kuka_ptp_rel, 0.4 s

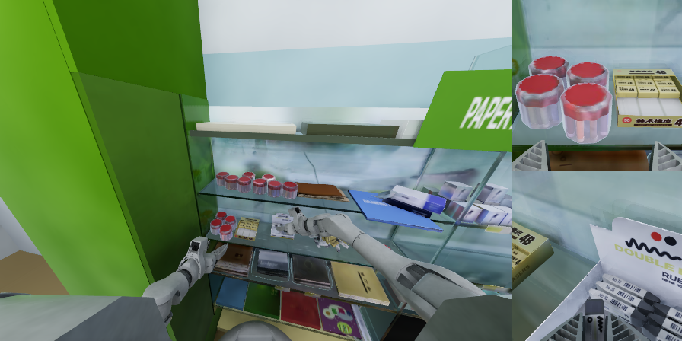R joints -59 -32 -31 -78 40 -39 11, 457 -134 42, 63 42 -65, 44 -88 -15, 15. L joints 115 26 4 -126 -22 25 7, 280 193 101, 89 -18 -42, -20 -98 0, 79. Base. Camera -231 25 675, 93 -1 -36, -1 -100 2

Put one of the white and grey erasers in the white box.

R: PTP_REL {A1 0.40, A2 0.60, A3 -0.61, A4 1.64, A5 -0.61, A6 0.77, A7 0.41}
R: GRIP(10.3)
L: GRIP(78.5)
